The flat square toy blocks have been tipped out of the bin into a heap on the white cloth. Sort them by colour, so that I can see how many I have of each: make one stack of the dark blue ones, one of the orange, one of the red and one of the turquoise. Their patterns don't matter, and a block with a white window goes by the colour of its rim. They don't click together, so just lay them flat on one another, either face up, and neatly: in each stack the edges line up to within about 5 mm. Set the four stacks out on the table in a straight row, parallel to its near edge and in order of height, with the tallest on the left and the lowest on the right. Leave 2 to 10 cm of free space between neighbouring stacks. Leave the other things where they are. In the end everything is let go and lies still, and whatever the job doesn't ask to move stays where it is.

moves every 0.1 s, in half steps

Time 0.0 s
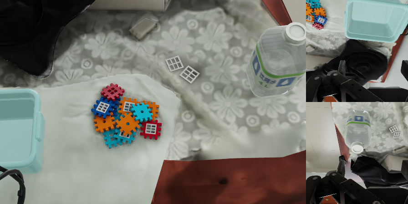C567 R572620323493588546402503479088e585576173 L428622297493589545401501483087e434574148

L515516510496496499500
L527532522494492497500
L542546534492492497500
L542546534494492497500
L542546532492490497500
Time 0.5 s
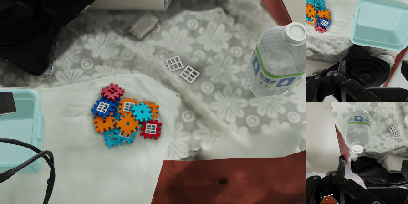C567 R572620323493588546402503479088e585576173 L436632303492592539403502476087e435565158

L542546532493490495500
L540546536493490495500
L540544536492490497500
L542544532492490497500
L542544534492490497500
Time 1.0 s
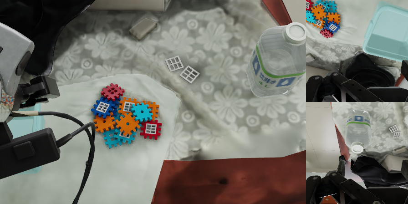C567 R572620323493588546402503479088e585576173 L447644311493595532406503467087e438556175

L540548534492490497500
L540548534492490497500
L540546534492490497500
L538546533492490497500
L540546534492490497500
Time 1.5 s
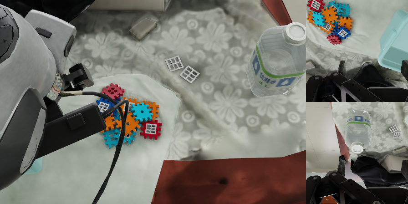C567 R572620323493588546402503479088e585576173 L458657318494597524409504459087e439550195

L538548533492490497500
L538548533492490497500
L538550533492490497500
L538550533492490497500
L538550533492490497500
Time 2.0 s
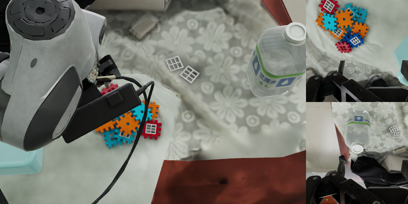C567 R572620323493588546402503479088e585576173 L468670326495599516413504450087e436549217

L536550533492490497500
L536552531492490497500
L522530519496494499500
L518524517496494499500
L518524515494492499500
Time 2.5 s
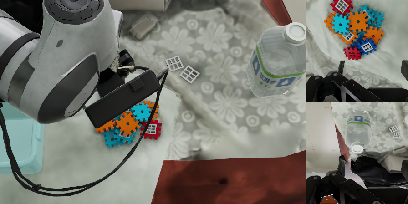C567 R572620323493588546402503479088e585576173 L475679331497599510417503444087e430553235

L524536517492494497500
L510524515
L507512509496494499500
L511510506496492499500
L513518510494494499500
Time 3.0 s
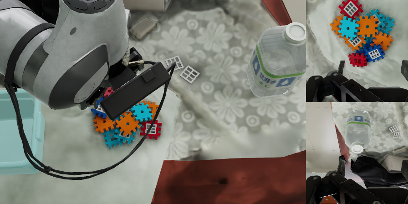C567 R572620323493588546402503479088e585576173 L479685334498600505421502439087e428557244

L507516511494494499500
L507512507496494499500
L507510505496496499500
L507512505496496499500
L505512509496496499500
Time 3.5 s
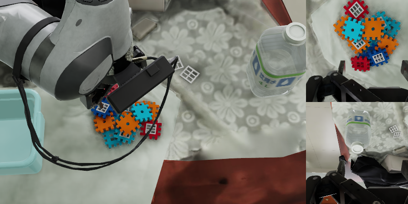C567 R572620323493588546402503479088e585576173 L481688336500600501424500436087e428559249

L503508506
L502504500
L500500500
hold
hold
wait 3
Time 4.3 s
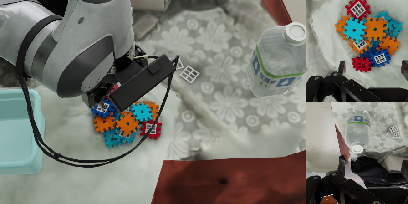C567 R572620323493588546402503479088e585576173 L481689336500600500424500435087e427562252

L491512519490498499468
L485526538480496499468
L484536556472498498472
L488538557472498498482
L491530549474498501492
